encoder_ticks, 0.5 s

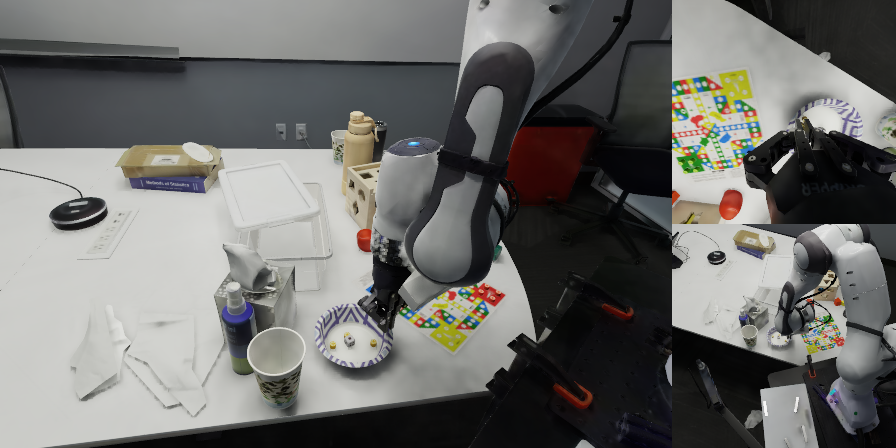R joints 15 40 0 -140 -1 179 23, 417 116 64, -2 1 -100, 14 99 0, 11. Camera 167 515 590, 58 -59 -56, -70 -72 4
2213,2501,2051,456,2037,4086,2306,11

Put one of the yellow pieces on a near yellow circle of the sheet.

2015,2470,2049,329,1968,4099,2144,0
